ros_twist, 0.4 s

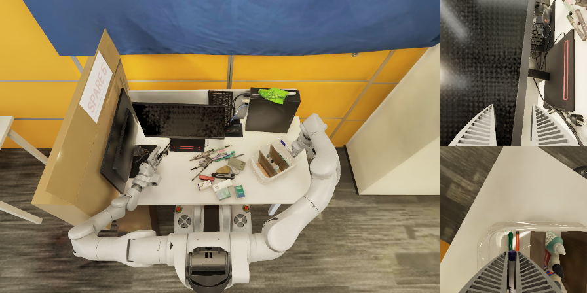R 544 -479 157, 5 4 -100, -49 87 1, 9. L 592 287 148, 92 -39 -7, -14 -13 -98, 53. Camera -130 -25 1473, 49 -2 -87, -3 -100 1

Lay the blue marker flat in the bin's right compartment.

right_twist: {linear: {x: 0.002, y: 0.001, z: -0.131}, angular: {x: -0.05, y: -0.01, z: 0.00}}
right_gripper: {position: 0.004}
left_twist: {linear: {x: 0.000, y: 0.000, z: 0.000}, angular: {x: 0.00, y: 0.00, z: 0.00}}
left_gripper: {position: 0.053}
